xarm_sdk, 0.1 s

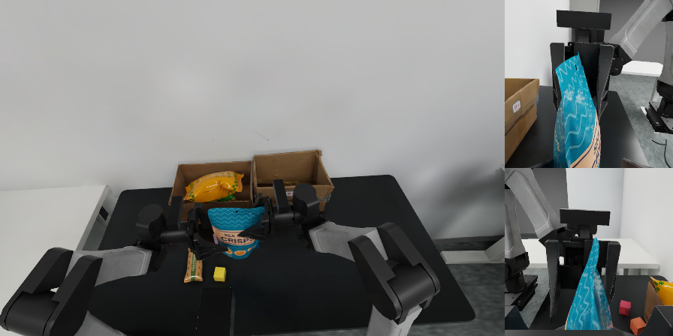R 302 19 251, -11 99 0, 99 11 -2, 44. L 284 71 229, 10 -99 -2, -99 -10 6, 74. Camera -76 -43 887, 70 4 -72, 2 -100 -4
right.set_servo_cartesian([302.2, 19.5, 251.1, -102.0, -89.0, 18.4])
right.set_gripper_position(506)
left.set_servo_cartesian([283.6, 70.9, 228.9, 108.9, -86.1, -13.0])
left.set_gripper_position(847)

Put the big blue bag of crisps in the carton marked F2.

right.set_servo_cartesian([302.3, 19.5, 251.3, -101.5, -89.0, 17.9])
right.set_gripper_position(470)
left.set_servo_cartesian([296.2, 62.8, 241.7, 104.3, -88.2, -6.9])
